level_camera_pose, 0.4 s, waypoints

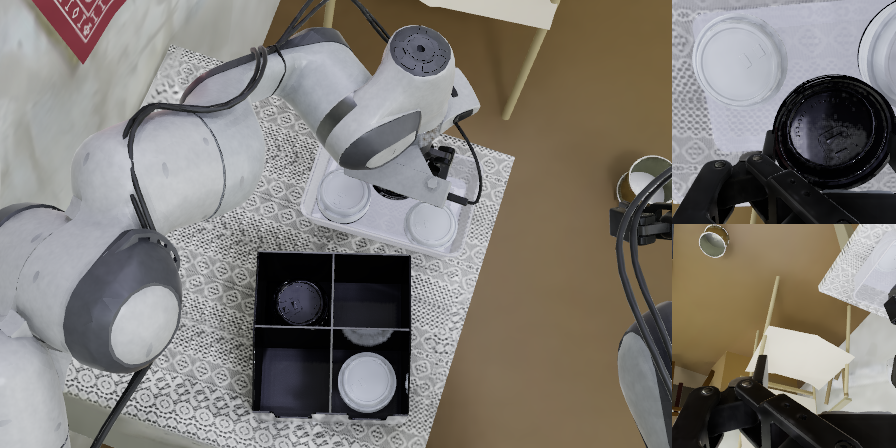R 345 829 294, -2 88 48, -100 2 -8, 88. L 94 1158 471, 0 100 0, -93 0 36, 79. Camera 1221, 0 95 31, 100 0 0
R586707323498588548400502492088 L524790368500600500407500536079

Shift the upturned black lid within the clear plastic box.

L524795368500600499407500536061
